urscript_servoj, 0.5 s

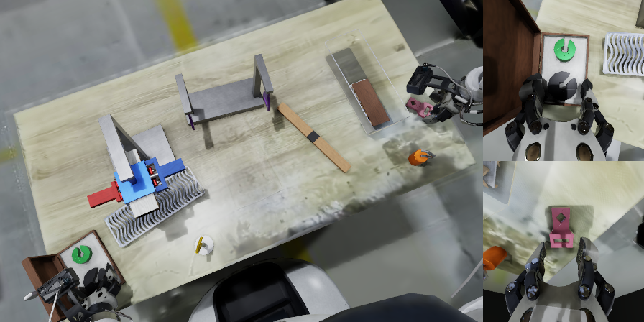R joints 3 -26 -51 -42 -11 -48 17, 364 -635 14, 13 9 -99, 56 -83 0, 61. L joints 114 -52 -74 -122 54 43 -27, 316 315 29, 68 17 -71, 25 -97 1, 71. Camera 219 -15 908, 24 -11 -96, -40 -91 0
servoj([0.0539, -0.4531, -0.8971, -0.7288, -0.2005, -0.8412, 0.2988]) # right
rq_move(125) # right
servoj([1.9872, -0.9025, -1.2878, -2.1255, 0.9409, 0.7565, -0.4724]) # left
rq_move(104) # left

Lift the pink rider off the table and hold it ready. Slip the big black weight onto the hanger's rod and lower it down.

servoj([0.0523, -0.4540, -0.8957, -0.7294, -0.2036, -0.8336, 0.2932]) # right
rq_move(255) # right
servoj([1.9965, -0.9368, -1.3112, -2.1234, 0.9781, 0.7208, -0.4930]) # left
rq_move(219) # left
